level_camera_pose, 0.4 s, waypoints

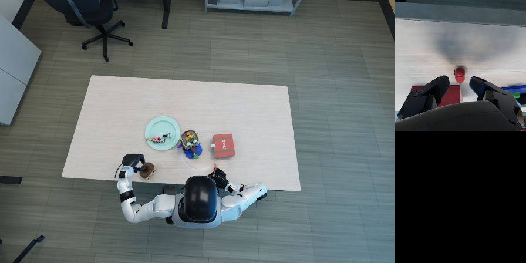R 132 1100 104, -1 73 68, -100 0 -2, 28, tips -9 64 130, -10 98 129, -47 41 57. L -307 1019 137, 23 96 -17, 21 12 97, 23, tips 3 68 123, 2 99 128, 45 46 56. Camera 1132, 1 95 32, 100 -1 0
R533775276499573568400500498028t500500500i500500500m500500500 L423755284523596483521512597023t500500500i500500500m500500500

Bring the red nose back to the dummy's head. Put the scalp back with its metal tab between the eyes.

R533775276499573568400500498035t500501500i500499500 L422758283523596482520513597029t500501500i500499500
